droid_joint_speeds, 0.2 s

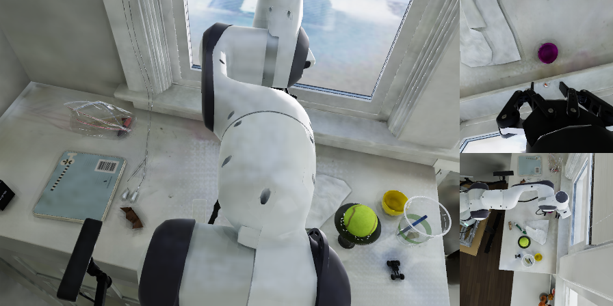R joints 6 32 13 -72 -7 109 20, 715 198 93, 7 4 -100, 1 100 4, 67. Camera 124 8 761, 54 25 -80, 44 -90 1

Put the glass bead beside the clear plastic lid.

[0.01, 0.04, 0.00, 0.02, -0.01, 0.00, 0.01, 0.23]
